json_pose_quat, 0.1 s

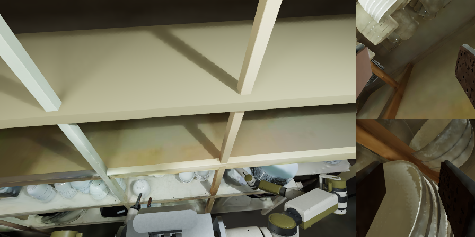R 576 -358 157, 86 28 -43, -7 -76 -64, 41. L 305 170 156, 96 -27 0, 20 71 67, 67. Camera -61 -37 1289, 66 -3 -75, -7 -100 -3
{"right": {"position": [0.576, -0.358, 0.157], "rotation": [0.282, -0.821, 0.198, -0.456], "gripper": 0.041}, "left": {"position": [0.305, 0.170, 0.156], "rotation": [0.687, 0.341, 0.621, 0.163], "gripper": 0.067}}

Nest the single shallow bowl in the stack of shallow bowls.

{"right": {"position": [0.577, -0.362, 0.160], "rotation": [0.280, -0.821, 0.198, -0.457], "gripper": 0.040}, "left": {"gripper": 0.066}}
